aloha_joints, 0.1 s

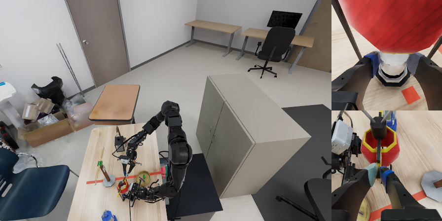R joints 31 20 -55 74 29 28 -7, 317 63 145, 29 81 -51, 94 -35 -1, 6. L joints -11 -16 38 40 -25 -3 -37, 337 120 43, 90 -32 -28, -33 -94 0, 36. Camera 123 560 1116, -10 -74 -66, -99 13 0
[-0.191, -0.282, 0.659, 0.696, -0.435, -0.045, -0.644, 0.36, 0.547, 0.354, -0.958, 1.284, 0.511, 0.480, -0.122, 0.06]

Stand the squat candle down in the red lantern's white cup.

[-0.196, -0.273, 0.660, 0.679, -0.434, -0.043, -0.657, 0.23, 0.547, 0.354, -0.958, 1.284, 0.511, 0.481, -0.122, 0.00]
